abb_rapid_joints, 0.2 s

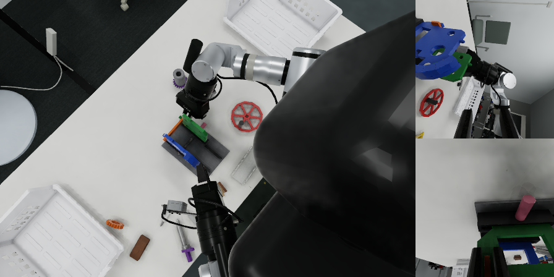R joints -52 -22 26 -57 -62 68 15, 393 -53 84, -2 50 -87, -100 -2 1, 16. L joints 30 33 -32 -141 -7 5 -13, 202 67 289, 78 -56 -28, 30 -5 95, 33. Camera 170 86 932, 13 -14 -98, -75 -66 0
T_ROB_R: MoveAbsJ [-52.1,-22.0,25.6,-57.0,-62.5,67.6,15.2], vmax, fine, tool0;
T_ROB_R: g_MoveTo 15.7;
T_ROB_L: MoveAbsJ [30.2,33.1,-31.7,-140.9,-7.2,5.4,-13.3], vmax, fine, tool0;
T_ROB_L: g_MoveTo 32.9;

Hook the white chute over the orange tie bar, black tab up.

T_ROB_R: MoveAbsJ [-52.1,-22.0,25.6,-57.4,-62.5,67.5,15.2], vmax, fine, tool0;
T_ROB_R: g_MoveTo 21.5;
